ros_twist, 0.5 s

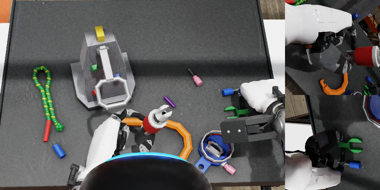R 352 -247 4, -2 10 -99, 99 11 -1, 10, tips 5 88 180, -5 116 177, -14 82 116, -32 84 115, -51 89 116. L 277 -21 112, 42 -88 -22, -91 -41 -10, 28, tips -3 -77 183, -12 -122 179, -21 -81 116, -38 -83 114, -56 -87 113. Camera 2 17 861, 42 -3 -91, -1 -100 3

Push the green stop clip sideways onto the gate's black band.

right_twist: {linear: {x: 0.000, y: -0.004, z: 0.075}, angular: {x: -0.01, y: 0.00, z: 0.00}}
right_gripper: {position: 0.000}
right_thumb: {thumb_x: 0.000, thumb_y: 0.000, thumb_z: 0.000}
right_index: {index_x: 0.000, index_y: 0.000, index_z: 0.000}
right_middle: {middle_x: 0.000, middle_y: 0.000, middle_z: 0.000}
right_ring: {ring_x: 0.000, ring_y: 0.000, ring_z: 0.000}
right_little: {little_x: 0.000, little_y: 0.000, little_z: 0.000}
left_twist: {linear: {x: 0.000, y: 0.000, z: 0.000}, angular: {x: 0.00, y: 0.00, z: 0.00}}
left_gripper: {position: 0.000}
left_thumb: {thumb_x: 0.000, thumb_y: 0.000, thumb_z: 0.000}
left_index: {index_x: 0.000, index_y: 0.000, index_z: 0.000}
left_middle: {middle_x: 0.000, middle_y: 0.000, middle_z: 0.000}
left_ring: {ring_x: 0.000, ring_y: 0.000, ring_z: 0.000}
left_little: {little_x: 0.000, little_y: 0.000, little_z: 0.000}
